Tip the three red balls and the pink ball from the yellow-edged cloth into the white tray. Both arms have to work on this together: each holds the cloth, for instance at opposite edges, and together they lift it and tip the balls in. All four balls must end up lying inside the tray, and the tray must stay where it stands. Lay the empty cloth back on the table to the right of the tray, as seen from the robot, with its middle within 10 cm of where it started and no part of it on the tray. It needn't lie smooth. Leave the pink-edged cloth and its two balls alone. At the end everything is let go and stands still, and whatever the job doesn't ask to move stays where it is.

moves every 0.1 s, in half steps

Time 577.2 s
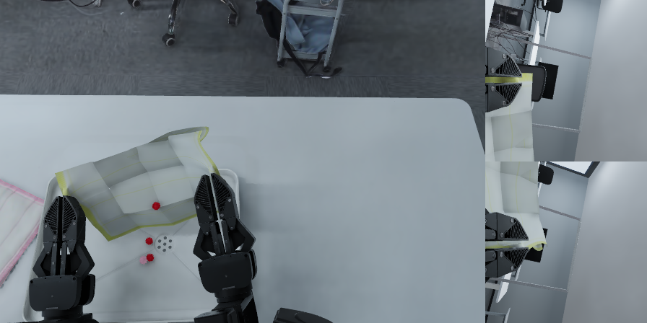C563 R491638318479467592596475513010e582650226 L432650313492474596598481503009e422643177

R498426500515498487491 L502464500515496485492e505510516
R498426500517496487491 L500466500515496485492e499510520
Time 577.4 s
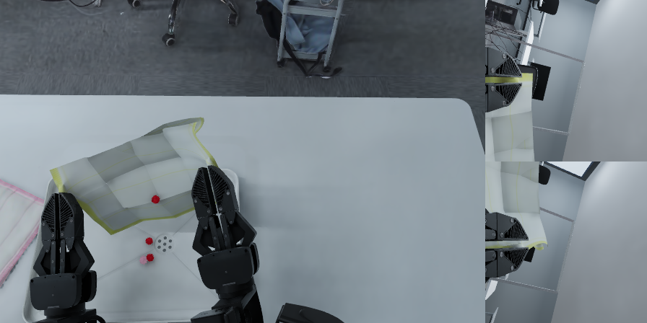C563 R491631318476463590594469513010e584649228 L432647313489469594597475504009e422644179

R500450502511498491491e512496501 L502478500511498491492
R500474502506500496491e502500494 L502492500
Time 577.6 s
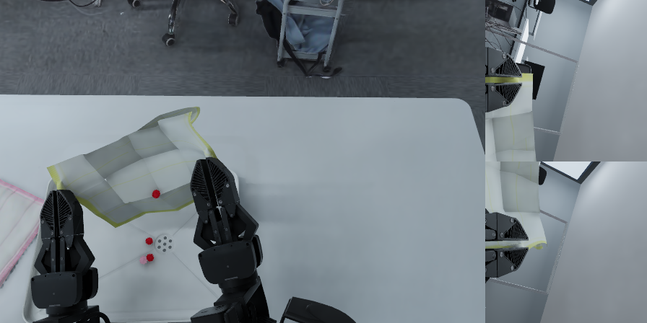C563 R491627318474460588593466512010e585648228 L432645313488467593596473503009e422645180

R500488498 L500496500
R498488498502498500491 L498494500502498496492e487500507
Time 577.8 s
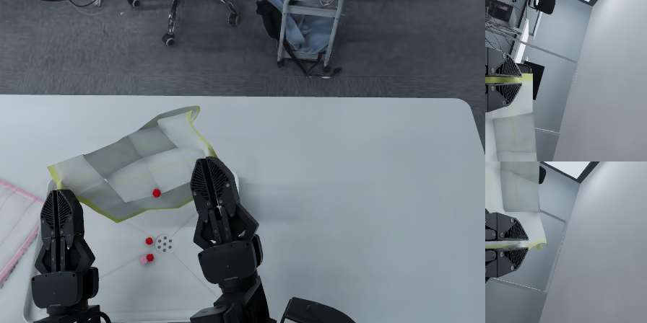C563 R491626318474460588593466512010e585648228 L432644313487466593596472504009e422645180

R498488500 L498494500e485500509
R502490502502500498491 L502496502
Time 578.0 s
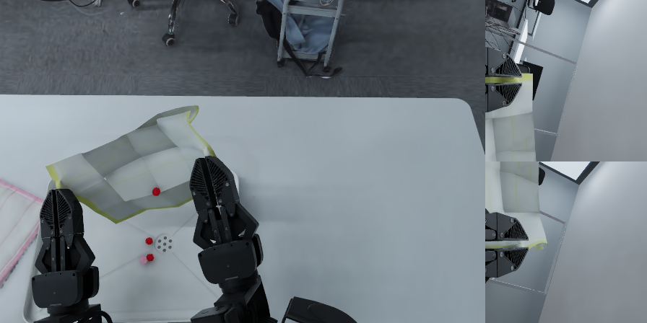C563 R490625318473460588593466512010e585648228 L432644313486466593596472503009e421645181

R500492500
R500494500
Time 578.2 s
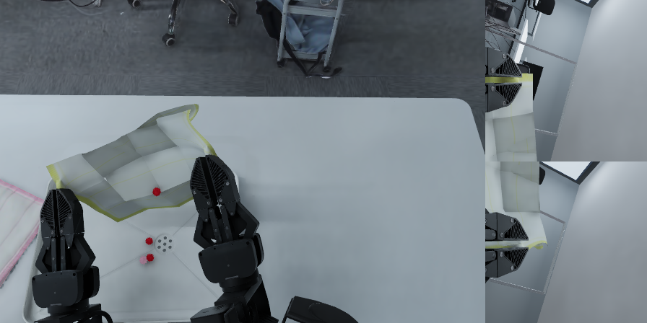C563 R491625318473459587593465512010e585648228 L432644313486466593596472503009e421645181

hold
hold
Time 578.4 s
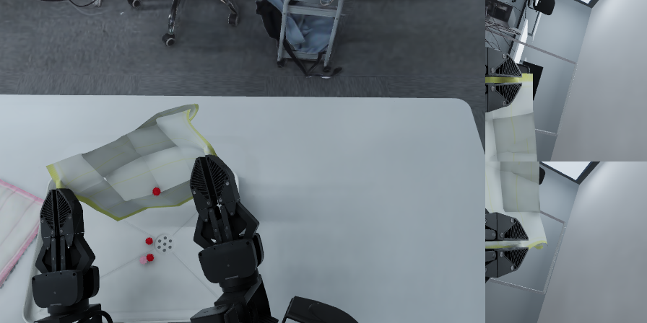C563 R491625318473459587593465512010e585648228 L432644313486466593596471504009e421645181

hold
hold
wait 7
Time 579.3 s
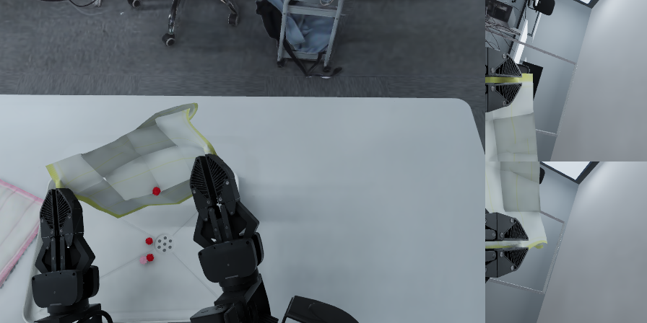C563 R491624318473459587593465512010e585648228 L432644314486466593596471504009e421645181

R500484506502498498491 L500492502504500498492
R497470512506498496491 L500486506508498495492
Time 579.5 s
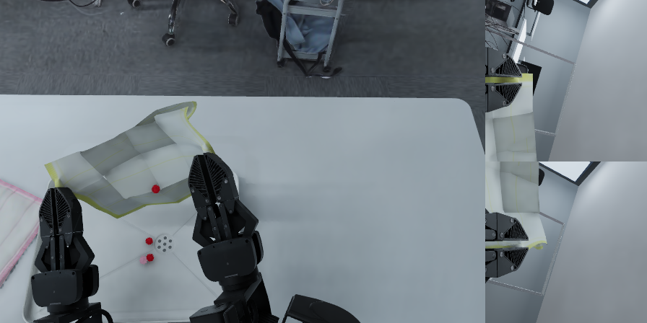C563 R490623319472459587592464513010e586647229 L432643314486464592595470503009e422645182

R499448520515496493491 L501474514515494491492
R499434522521494489491 L505466520521492489492
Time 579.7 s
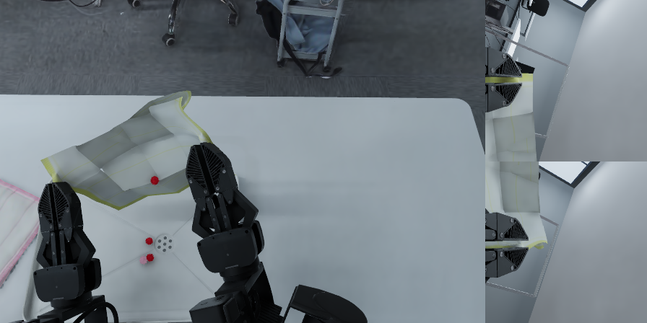C563 R489618321469455584591461513010e587646232 L432640315482459590594467504009e424648185

R501424522523494488491 L505460522523492489492e522528556
R499426522523492489491 L505462522521492489492e514524561
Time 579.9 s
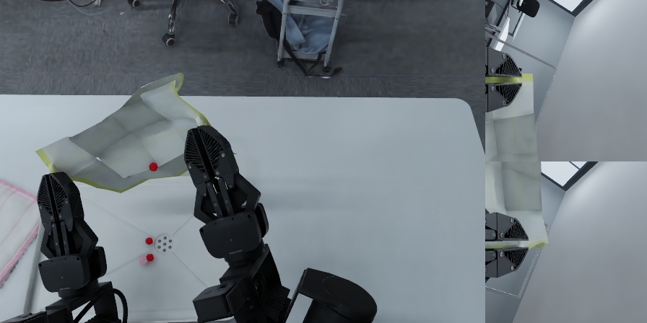C563 R489610322465450579589456512010e588644236 L432636317477453585593462504009e427650190

R501442518518494493491e509488521 L507470518516496493492
R503460514515496493491e505492510 L505480514512496495492
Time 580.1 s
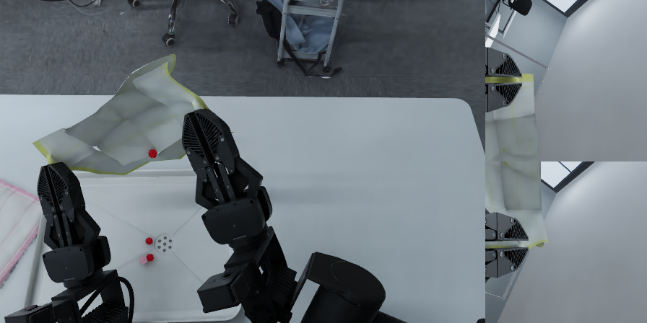C563 R488605324461447575587453512010e589643238 L432633319475449582592460503009e429652195

R503482508506500496491 L502492506506498496492
R504494504 Le491500509
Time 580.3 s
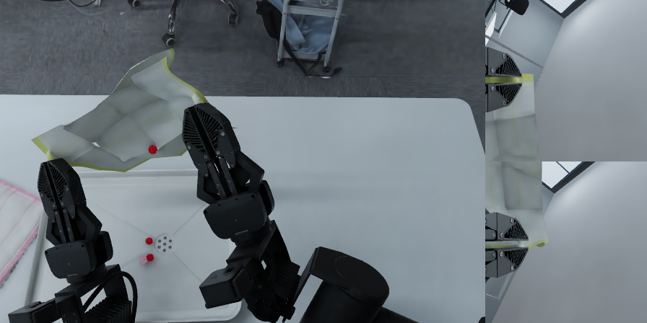C563 R489604325461446574587452511010e590642238 L433632319473448581591459503009e429652196

Le486498505
hold
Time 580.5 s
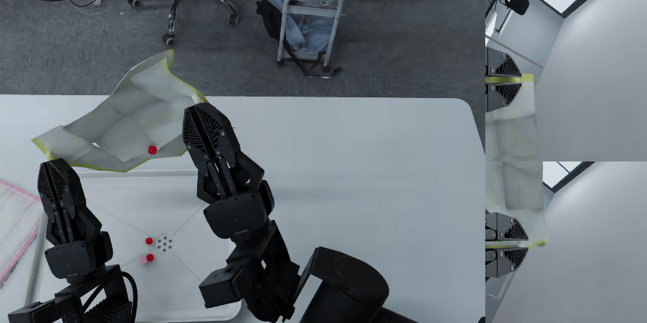C563 R489604325461446574587451511010e589642238 L433632319474448581591459503009e428652197

hold
hold
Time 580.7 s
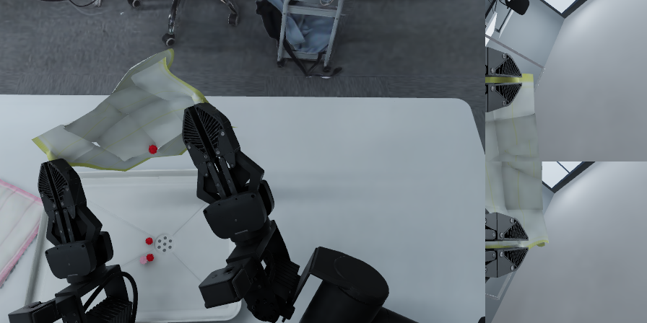C563 R489604325461446574587451511010e589642238 L433632319474448581591459503009e428652197

hold
hold
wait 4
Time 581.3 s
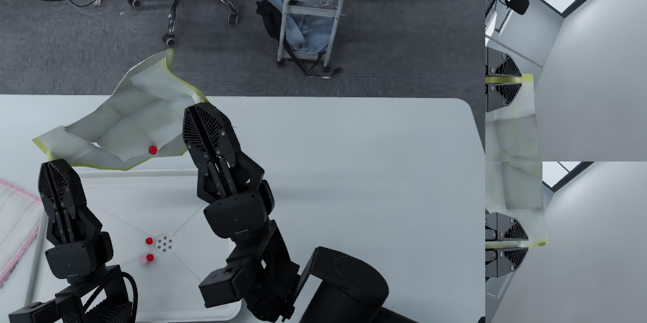C563 R489604325461446574587452510010e589643238 L433632319474448581591459503009e428652197

R504506498500500506491 L498494498500498506492
R508510497499498512491 L494488496499498512492
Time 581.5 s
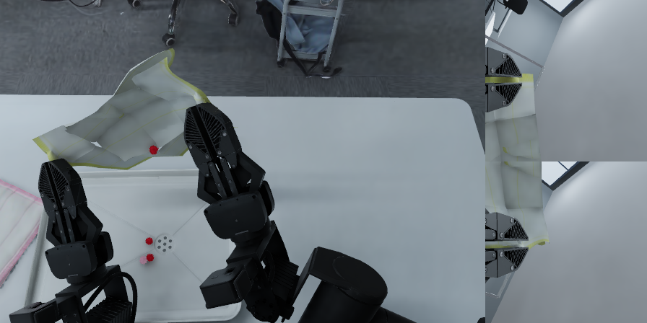C563 R490604324462444574588454510010e589643238 L433631319475447581592462503009e427652196

R510522495499498522491 L486476493499498522492e453484489
R512532495498500530491 L485468491498500530492e441478484
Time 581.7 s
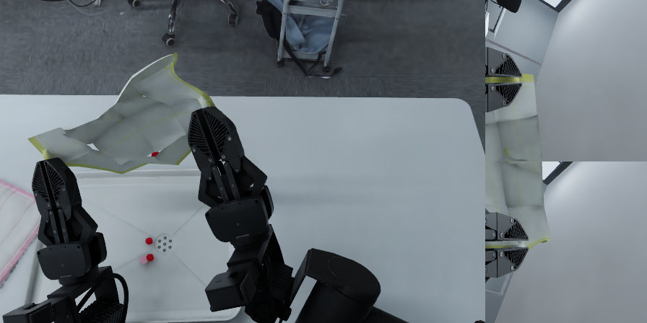C563 R491605324468441574592463510010e587644237 L432629319480446581595470504009e423650195

R508540495496498530491 L485462489500500532492
R506536494496498528491 L489466489500498528492
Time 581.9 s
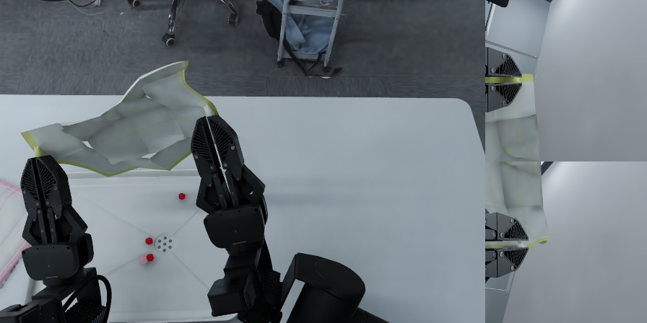C563 R492609323474438574596473511010e583646236 L431625317486444581598481504009e418648193

R502526496499500518491 L490478493499498518492
R498522496499500514491 L492482493499498516492
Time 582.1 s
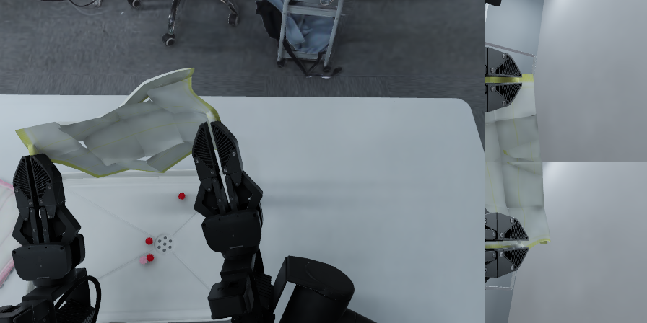C563 R493611323478437574597479511010e580647236 L431623317489443582599487504009e415647192

R500518496499500514491 L494482494499500516492
R500518496497498514491 L492482495499500514492
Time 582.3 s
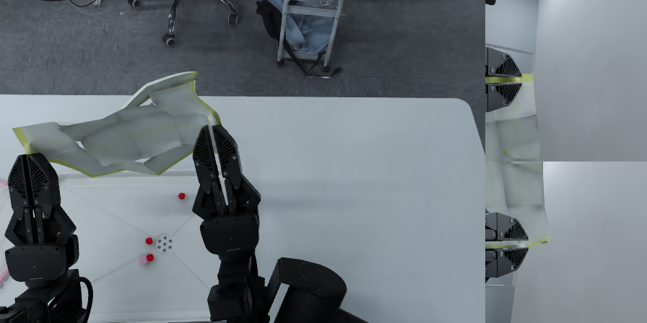C563 R493613322481436574598484511010e578648236 L430621316492443582600493504009e413645191

R500516496499498512491 L496486496499500512492
R500514498499500510491 L496488496499500510492
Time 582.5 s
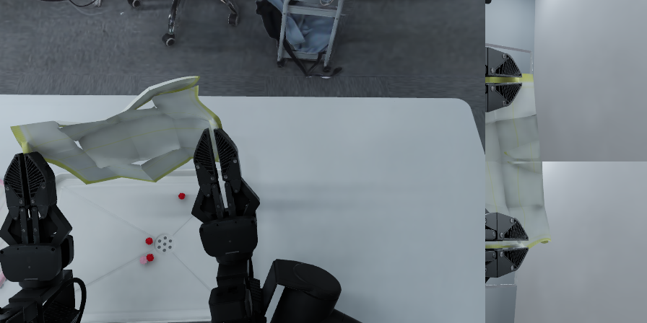C563 R493614322484435574599488511010e576649236 L430620316495443582600497504009e411644190

R498508498 L496492498
R500506498500500504491 L498492498500498504492
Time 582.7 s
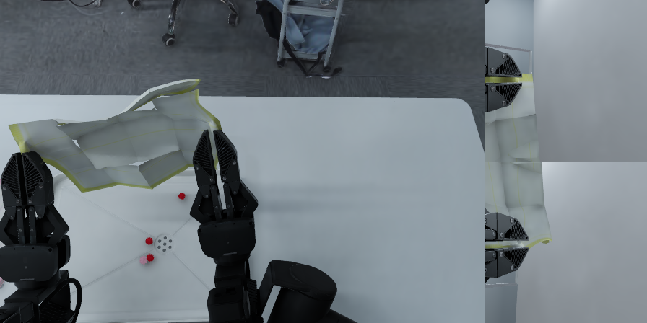C563 R493615322485435574599490511010e575649236 L430619316496443582600499504009e410643190

R500508498500500506491 L500492498500498506492
R498510498499498508491 L496490498499500508492
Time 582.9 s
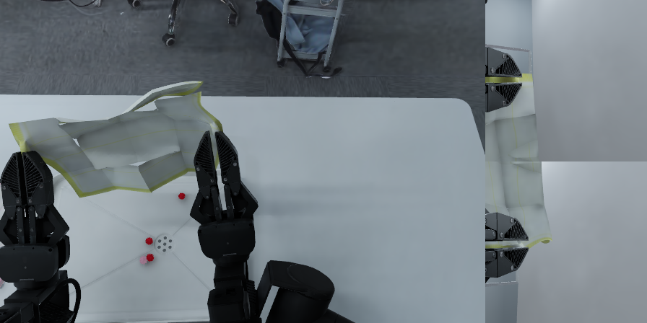C563 R494615322487434574599493511010e574649236 L430618316497443582600501505009e409643189

R498508496499498508491 L496490498499500508492
R500506498 L498494498
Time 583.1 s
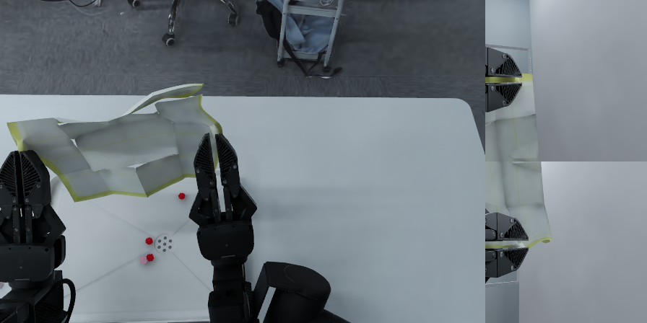C563 R494616321488434574599495512010e573649236 L430617315498443582600504505009e408642189

R498502500
hold
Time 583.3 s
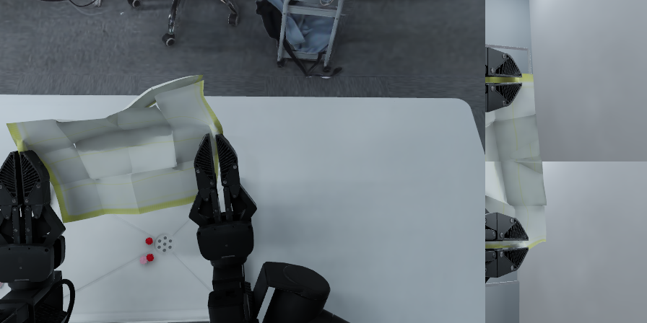C563 R494616321488434574599495511010e572649236 L430617315498443582600504505009e408642189

hold
hold
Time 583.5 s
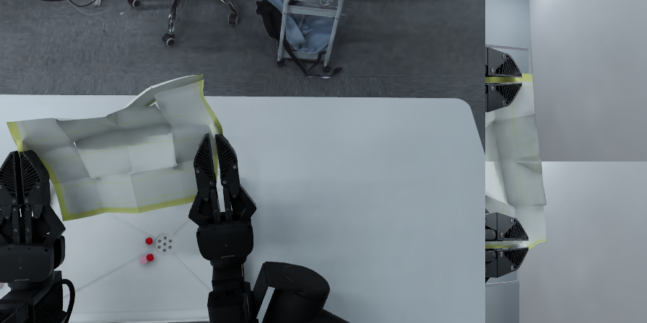C563 R493616321488434574599495512010e572649236 L430617315498443582600504505009e408642189

hold
hold
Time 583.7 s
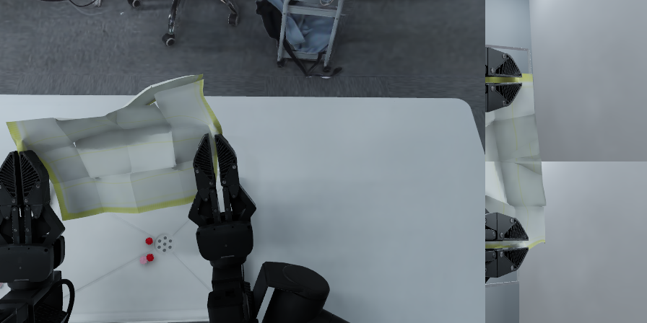C563 R493616321488434574599495512010e572649236 L430617315498443582600504505009e408642189

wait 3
R502506502494500500491 L504506502496500500492
R502510504490500499491 L506510502492500497492
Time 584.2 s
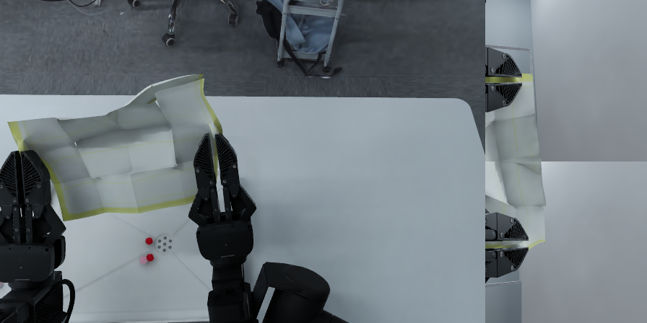C563 R493617322488436576599496512010e573649236 L430618316498444583600504505009e408642188

R504522504480498497491 L516522505480500497492
R507532509472498496491 L528532508472500498492
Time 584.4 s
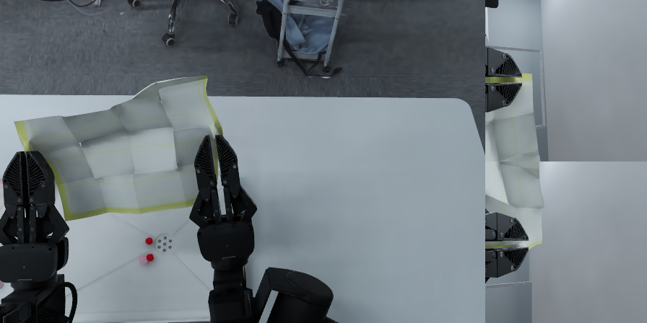C563 R494620323487443581599495513010e575650234 L431621317497452587600503505009e408640186

R515536509466498496491 L540536507468500498492
R517538511464498496491 L544538507464500496492
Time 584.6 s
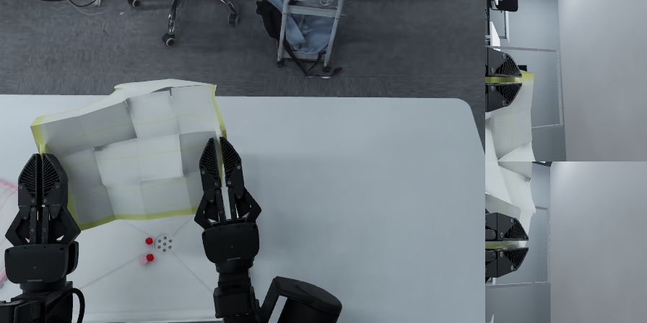C563 R495624324485454587599495514010e578650230 L434625318496463593600503506009e407639183

R523538512464496496491 L548536505464502494492
R527540512464496496491 L550534503466502494492
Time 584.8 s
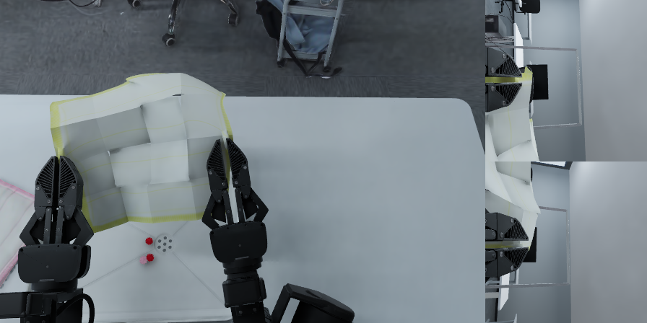C563 R498628326484466593599496516010e582649228 L439630319495476597600502506009e407638181

R535538512466496496491 L552534505466500496492e519506489
R539536513466496496491 L554532506466500494492e526514498
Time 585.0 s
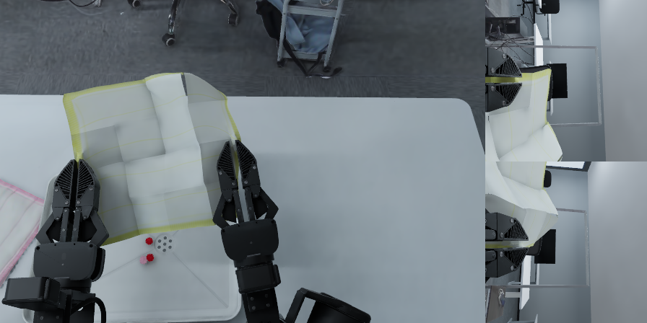C563 R501633328482479596598497518010e587648226 L444634320494489599600502506009e409638180

R549534513466496494491 L558530506466500492492
R555532514466494494491e552478475 L564526506466500494492
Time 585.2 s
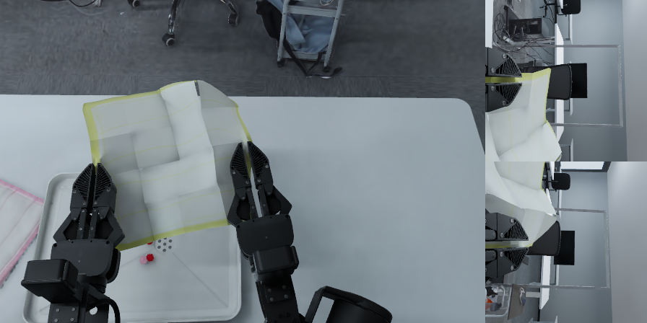C563 R506637329480492598598497520010e592645224 L449639320493503600600501507009e412641182

R561528514468494494492e554474478 L568520505468498492492
R567528515468496494492 L572516505470498492492
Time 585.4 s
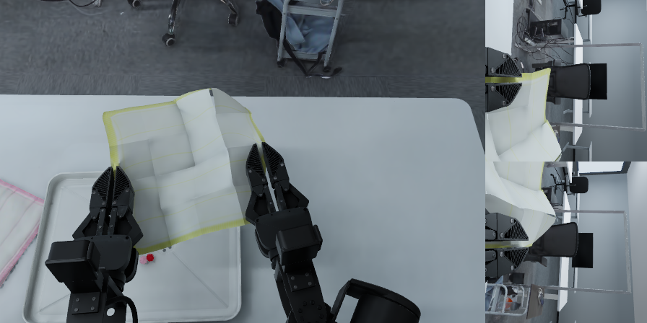C563 R512641331477505597597498523009e597643222 L455643320492516598600500508009e416645185

R547514511480496495492 L554506506482500493492
R547510513484496495492 L554502508486502493492
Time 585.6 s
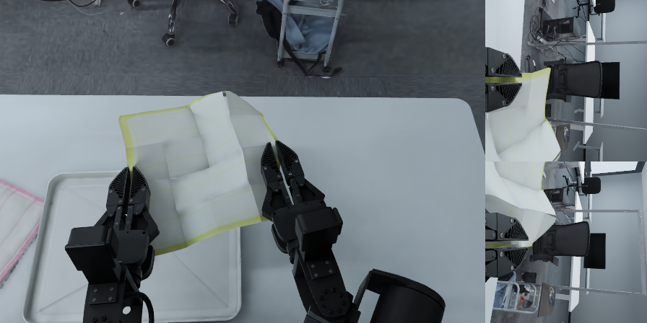C563 R516642332476512596597498524009e602639222 L460644321492523597600499508009e422648189

R555526512476494494492 L562520506478500493492
R557518514480496493492 L562512506480500493492
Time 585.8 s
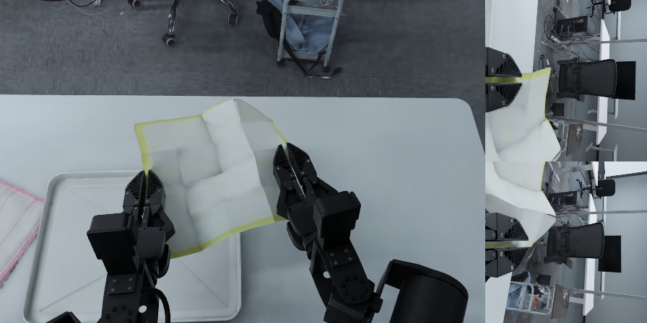C563 R522645333474521594596499526009e607636222 L466647321492531595600498509009e429652194

R557516516482496493492e537468492 L564510506484498493492
R561522516480494495492e537464492 L568516507482498493492e560520560
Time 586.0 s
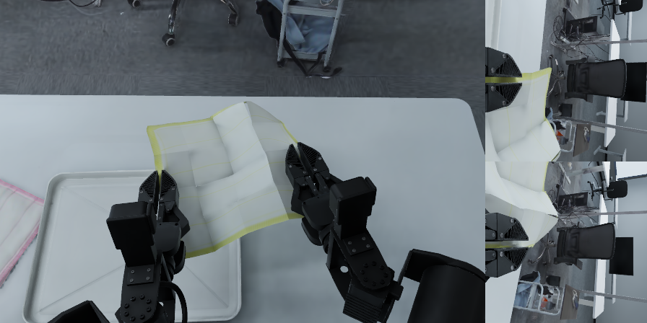C563 R527648334473528592596499529009e610632222 L471649321491538592599496511009e436654198

R571522517480496495492 L578522507479500491492e562516564
R573524519482494493492 L573516511482498493492
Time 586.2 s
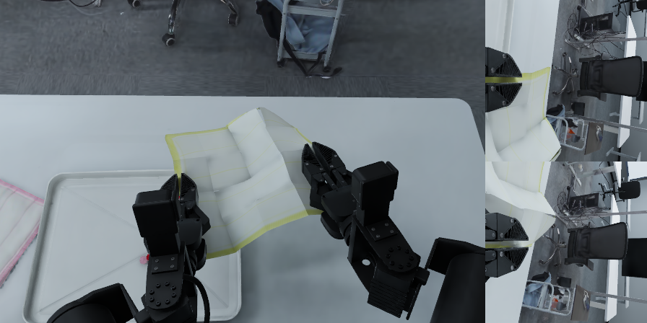C563 R533650336471535589595500531009e615627222 L478652322491545589599495512009e442655204

R571524521484494493492 L578518509484498493492
R575526521484496493492 L580522507485500491492
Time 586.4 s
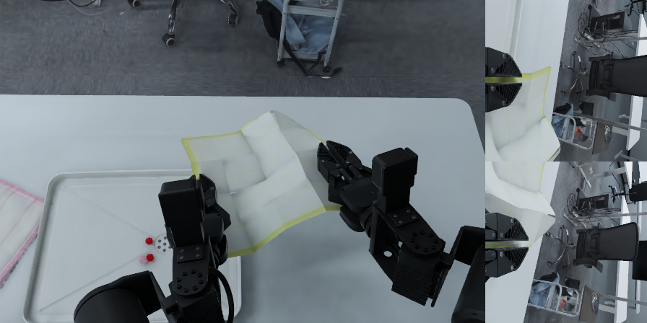C563 R540653338470541586594500533009e618622222 L486654322492551586599493514009e449656208

R547516511490498495492 L550510507490500495492
R549514511490496493492 L547508509492500495492e497500552
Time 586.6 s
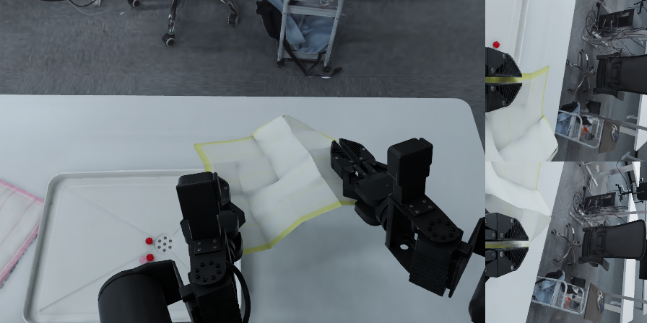C563 R545654339469545584594500534009e621618222 L490656322492554584599492515009e449656213

R553520512486492495492 L564512508490498493492e500498562
R577518521486496493492e520464499 L576518509488500495492
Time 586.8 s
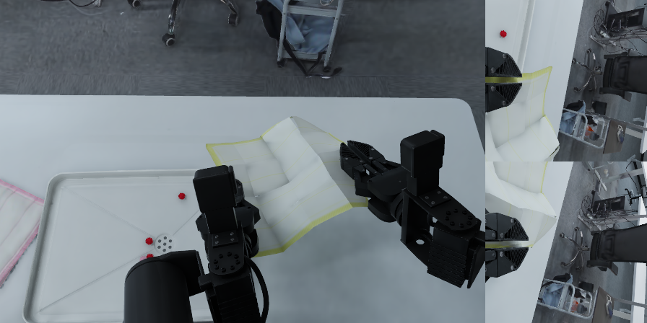C563 R550656340468549581593500537009e623615222 L496658323492558581598490516009e450655219

R547510515492498495492e508486499 L552508505492502497492
R545514513494498496492 L552508505494500496492
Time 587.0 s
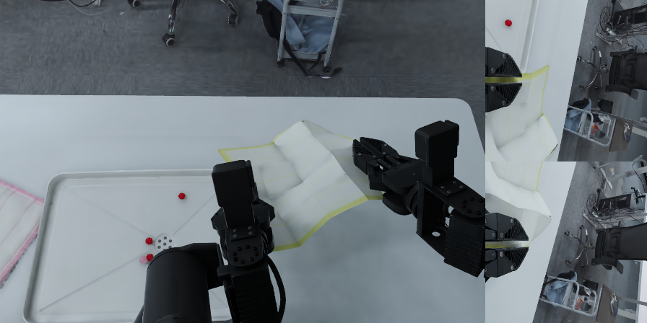C563 R555657342468552579593500538009e624613222 L501659323493561579598489517009e451655224

R553522512490494497492 L562516506492498493492
R573524519488494495492 L578522507490500495492
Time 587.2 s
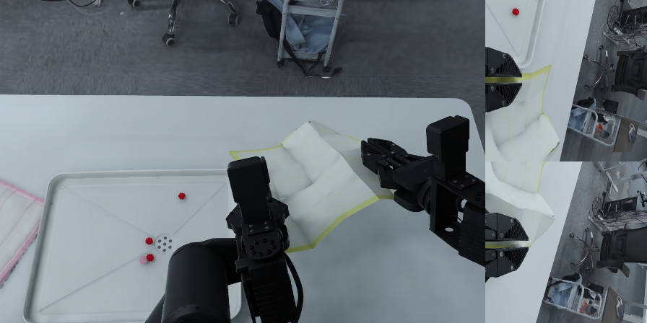C563 R560660343466555576592501540009e625610223 L507661324494564577598487518009e451654228

R547516511492496495492 L548510505
R543520513 L544516505498500500492
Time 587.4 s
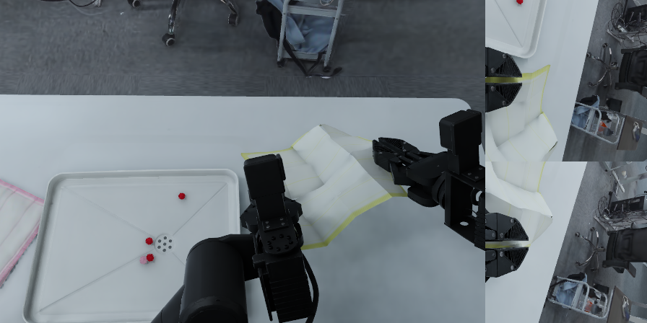C563 R565661344466557575591501541009e626608223 L512663325494564576597487518009e452653232

R547534513498496498492 L554532504496496498492
R559550512494494498492 L566542504496498498492
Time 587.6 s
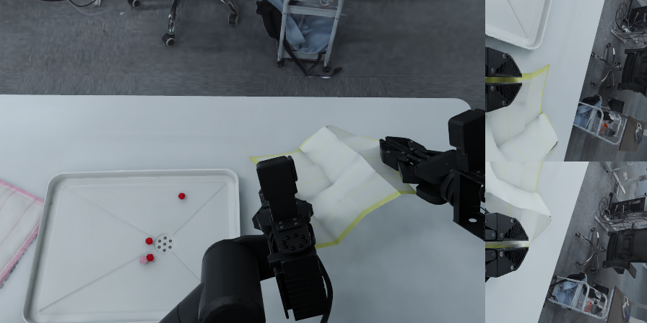C563 R570665346465557574590501543009e626608223 L517667325494566575597485520009e452652235

R538534505494496498492 L542524503
R528540504e492520495 L528530502
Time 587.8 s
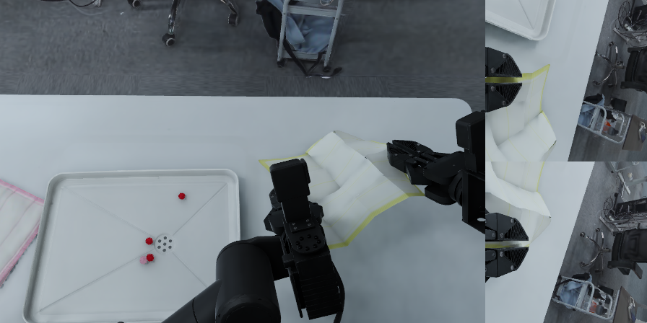C563 R574668347465559573590500544009e626609223 L520670325494566575597485520009e452651238

R526554506500498500492e486534495 L530550502
R530572504498498502492 L534566500500500500492
